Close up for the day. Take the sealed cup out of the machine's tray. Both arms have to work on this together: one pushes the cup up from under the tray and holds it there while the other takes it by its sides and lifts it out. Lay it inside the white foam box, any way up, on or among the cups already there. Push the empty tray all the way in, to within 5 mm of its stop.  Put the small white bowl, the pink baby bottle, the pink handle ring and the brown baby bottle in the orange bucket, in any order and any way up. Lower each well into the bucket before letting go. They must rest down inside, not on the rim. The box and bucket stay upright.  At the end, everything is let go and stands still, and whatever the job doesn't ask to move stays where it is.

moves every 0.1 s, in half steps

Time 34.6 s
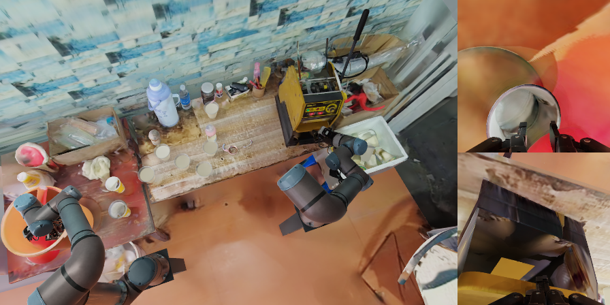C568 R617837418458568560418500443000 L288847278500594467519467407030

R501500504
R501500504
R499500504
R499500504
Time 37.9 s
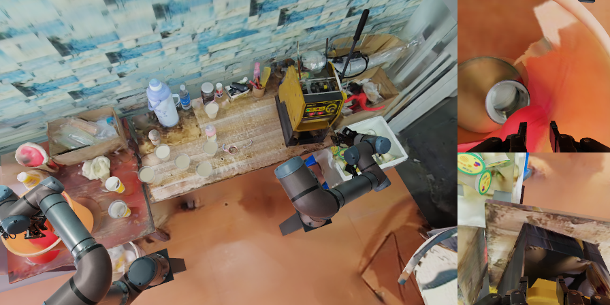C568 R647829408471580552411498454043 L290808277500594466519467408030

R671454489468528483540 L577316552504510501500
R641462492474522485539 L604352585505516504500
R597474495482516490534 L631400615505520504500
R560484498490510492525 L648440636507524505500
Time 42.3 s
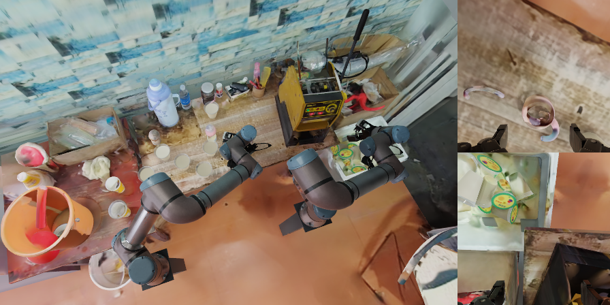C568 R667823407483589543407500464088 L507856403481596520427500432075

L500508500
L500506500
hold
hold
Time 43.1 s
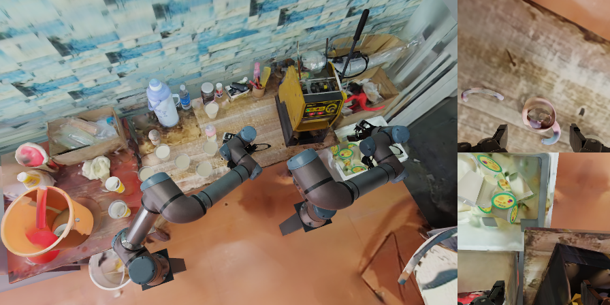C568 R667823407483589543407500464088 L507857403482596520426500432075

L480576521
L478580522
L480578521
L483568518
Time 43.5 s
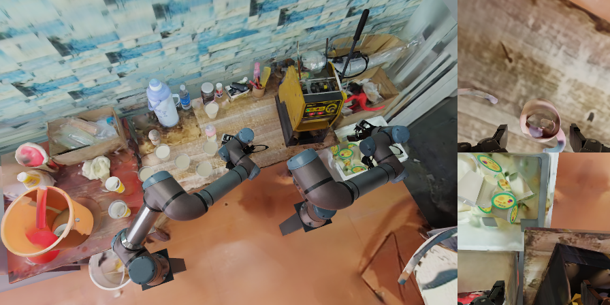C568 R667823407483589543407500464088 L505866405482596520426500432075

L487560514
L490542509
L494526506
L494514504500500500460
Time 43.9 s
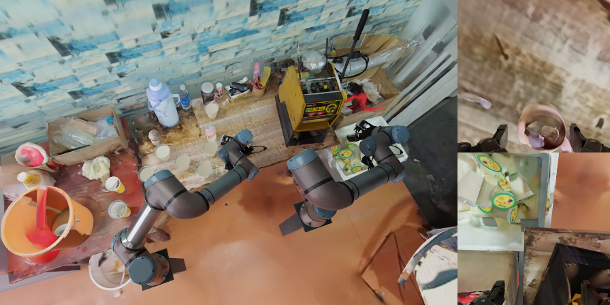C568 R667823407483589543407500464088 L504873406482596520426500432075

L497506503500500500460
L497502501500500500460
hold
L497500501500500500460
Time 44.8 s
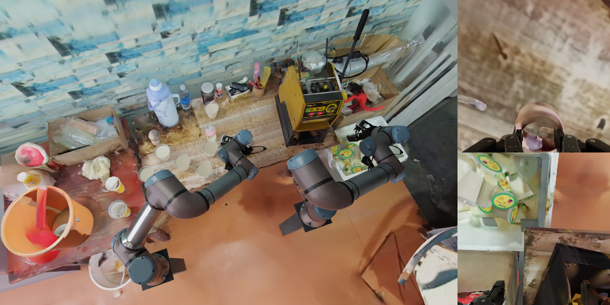C568 R667823407483589543407500464088 L504874406482596520426500433040

L505418468
L512378453
L500344432500496500490
L486320419500494500490
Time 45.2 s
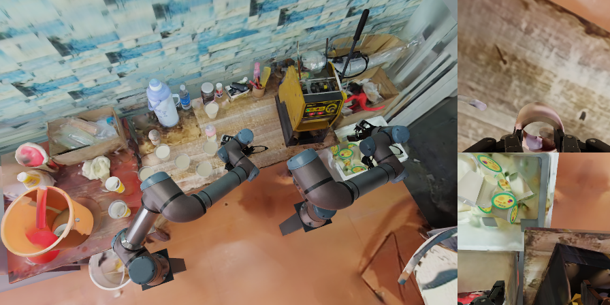C568 R667823407483589543407500464088 L504862402481596520426500433040

L443326408497486501490
L403338401496478501490
L360364397496470501490
L329386394494466500490
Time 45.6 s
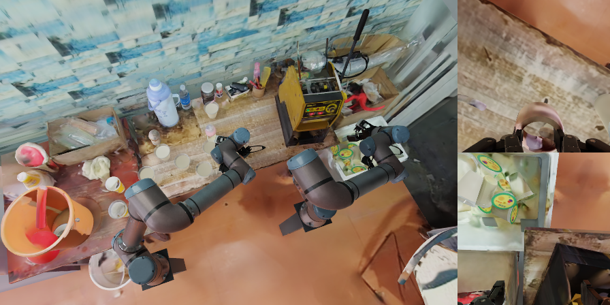C568 R667823407483589543407500464088 L495842390479596517432498427040

L305402397493462502490
L294412397493460502490
L288418397493458502490
L286420396493458502490
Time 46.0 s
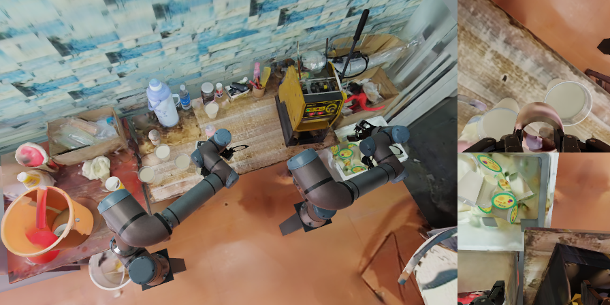C568 R667823407483589543407500464088 L470831378476597511444496417040

L286422396491456501490
L287422394492456499490
L287424394492456499490
L287424394492456499490
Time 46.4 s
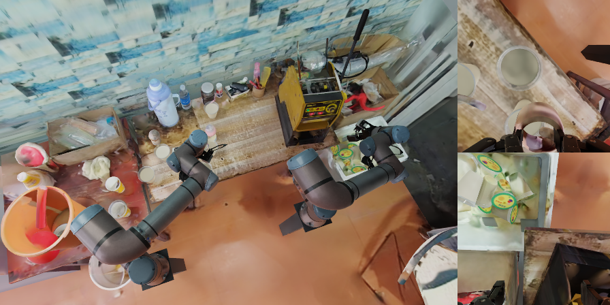C568 R667823407483589543407500464088 L445822366475597503460492409040

L287424394494458500490
L287424394492458499490
L287422394492458499490
L287422394492458499490
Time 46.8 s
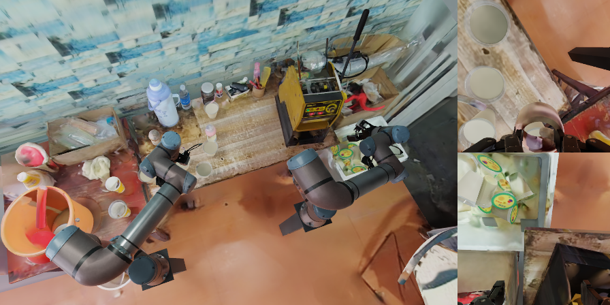C568 R667823407483589543407500464088 L419813354475597496476489403040

L287422394492456497490
L287422394492456497490
L287422394492456497490
L287424393492458497490
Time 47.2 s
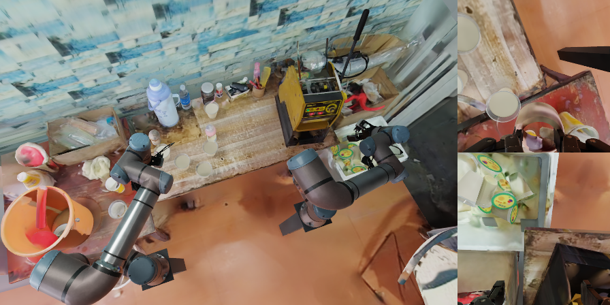C568 R667823407483589543407500464088 L393804342477597488494486401040

L289422395493458495490
L289420395493458495490
L289422393493458495490
L290422391495456496490
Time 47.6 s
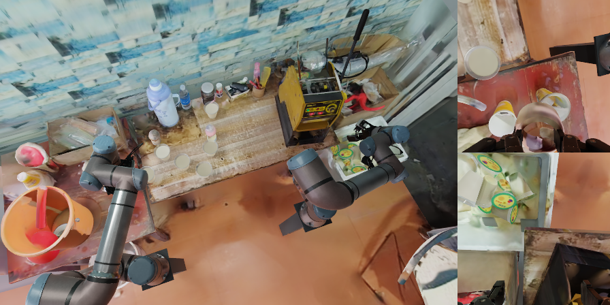C568 R667823407483589543407500464088 L370796331481596482509483402039

L293428384495456496490
L295434376495456496490
L300444363493456495490
L306456352493456495490
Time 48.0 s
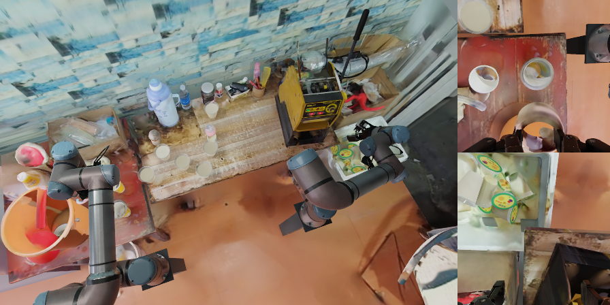C568 R667823407483589543407500464088 L342788316487596476529480406039

L314468340493456495490
L319478332493456495490
L334486332495460496490
L347490337496462494490
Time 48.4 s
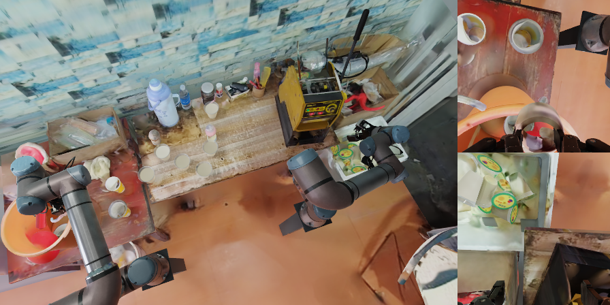C568 R667823407483589543407500464088 L320785297494596471544477413039

L376494364497468497490
L401494388497474497490
L433496424499482497490
L459496452499490497490
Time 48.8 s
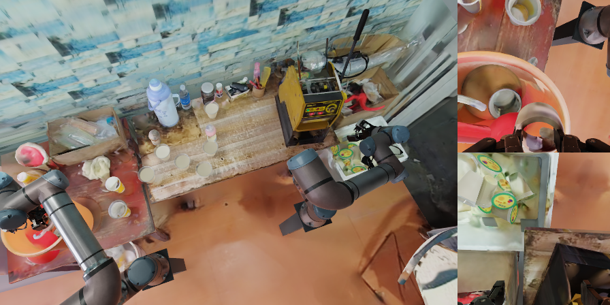C568 R667823407483589543407500464088 L307784283498595470554475419039

L479496474
L489496488
L496496494
L499496497
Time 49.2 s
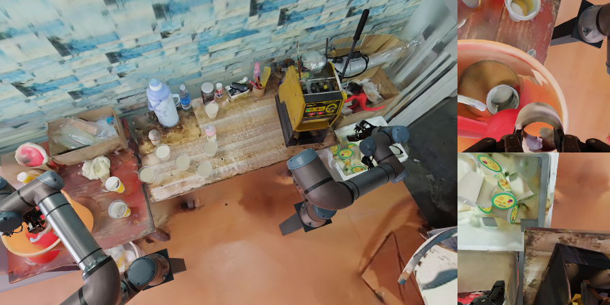C568 R667823407483589543407500464088 L305784280500595469555474420039

hold
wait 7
L496518501
L492536499
L483576500499502502490
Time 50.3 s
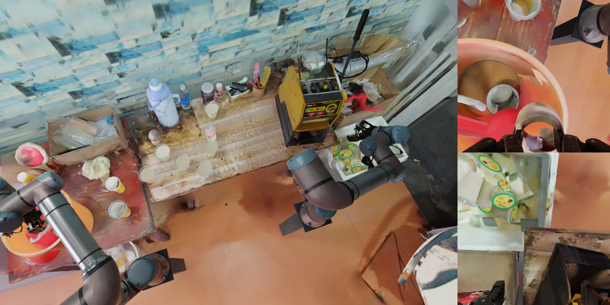C568 R667823407483589543407500464088 L305785280500595469555475420039

L475612500499504502490
L462648500
L452672498
L446690498
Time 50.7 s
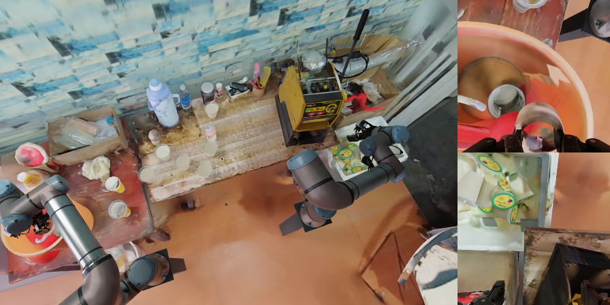C568 R667823407483589543407500464088 L301801280498595469554475420039

L442698497
L440702496
L438702495
L441700494
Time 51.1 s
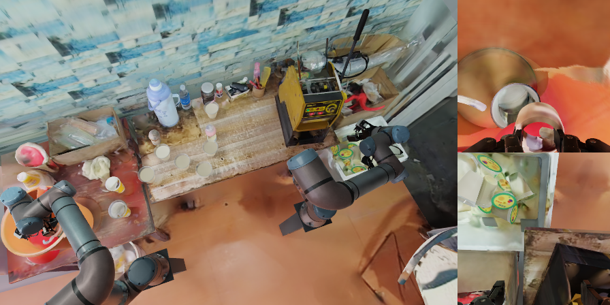C568 R667823407483589543407500464088 L293824280498595469554475419039

L441698494
L453676494
L466656495
L480622495
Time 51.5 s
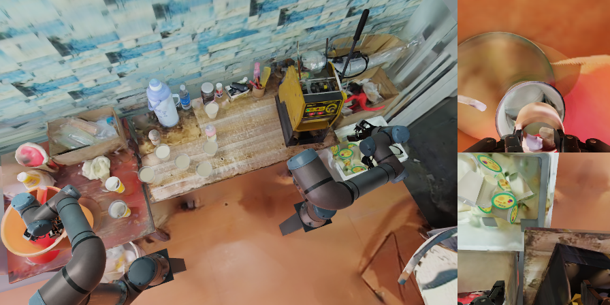C568 R667823407483589543407500464088 L287846280498595469554475419039

L491594497
L497564497
L499540497
L501522498498502499517
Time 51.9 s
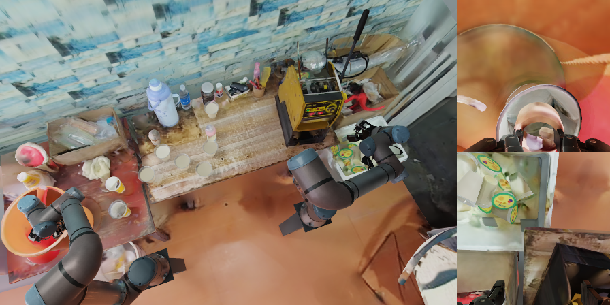C568 R667823407483589543407500464088 L286854280498595469554475419039

L501514498498502499517
L501508498498502499517
L501506498498502499517
L500504500500500500516
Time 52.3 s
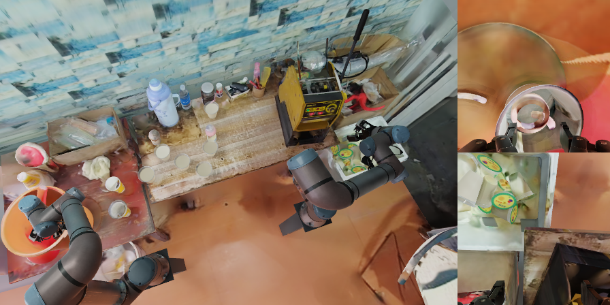C568 R667823407483589543407500464088 L286855280498595469553475419056

L500504500
L502504501
L502504501
L503504499
L503504499
L503504499
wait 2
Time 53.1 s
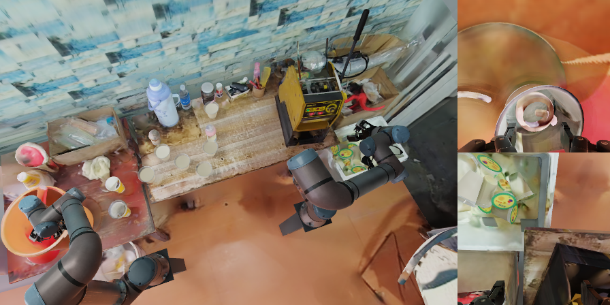C568 R667823407483589543407500464088 L287856280498595469554475419056

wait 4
L499480502
L499460502
L510416501
L518378502
L537336502
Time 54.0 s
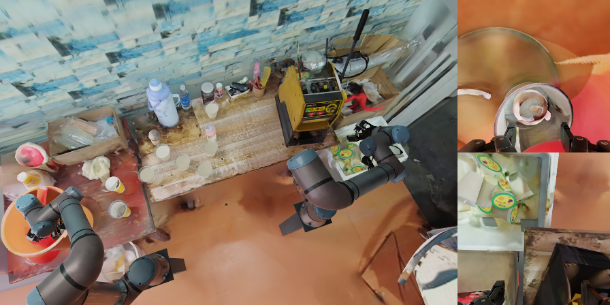C568 R667823407483589543407500464088 L288848280498595469553475419056

L550306502
L561284502
L570272501
L573268504
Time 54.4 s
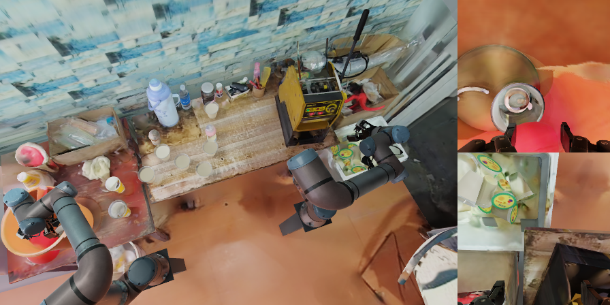C568 R667823407483589543407500464088 L294823280498595469553475419056

L576266507
L582284539503496499500
L586300570505492498500
L586348619510488495500
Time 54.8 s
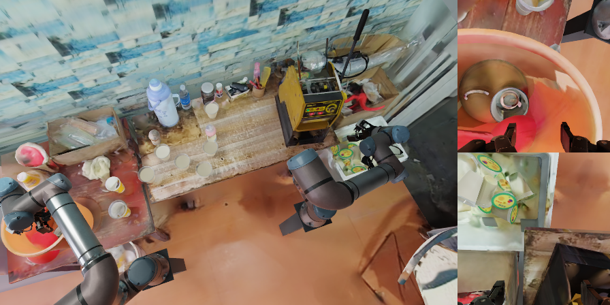C568 R667823407483589543407500464088 L303798285499595470554475420056

L585388658513484494500
L585434688517480493500
L586468710518478491500
L597498716520476492506
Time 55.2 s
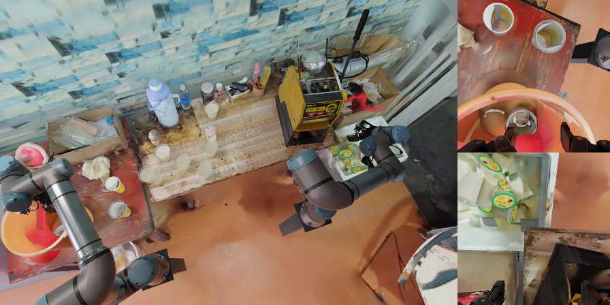C568 R667823407483589543407500464088 L313788306504597476560479423056

L605516716520476492506
L620536711522476493514
L631548702522476493514
L643560691522476493520
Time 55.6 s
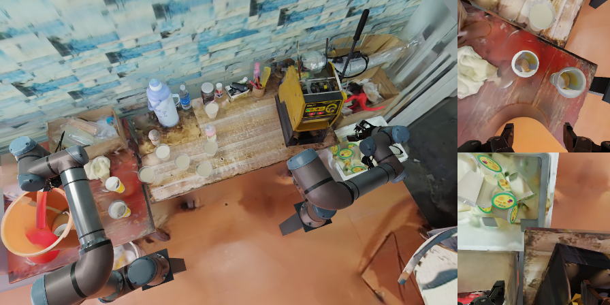C568 R667823407483589543407500464088 L327791331509599485567483427064

L653572680520476492516
L660576674519476494520
L663580671519476494515
L664582669521476495514
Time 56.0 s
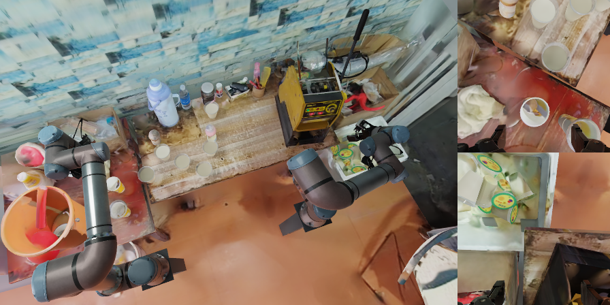C568 R667823407483589543407500464088 L345800353512599495573487433080

L664582667521476495509
L664582667520478496507
L664582667520478496500
L663582666522478497500
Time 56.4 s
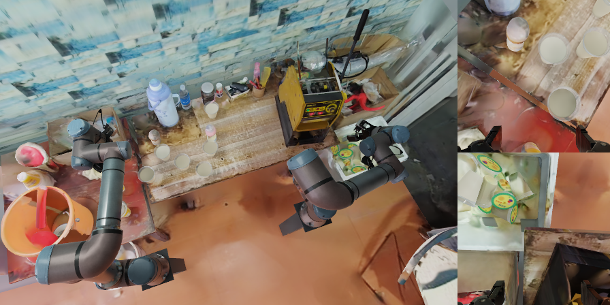C568 R667823407483589543407500464088 L365810374514599505579492440088

L663582666522478497500
L643584668522478497500
L625586670520478496500
L583588670520480498500
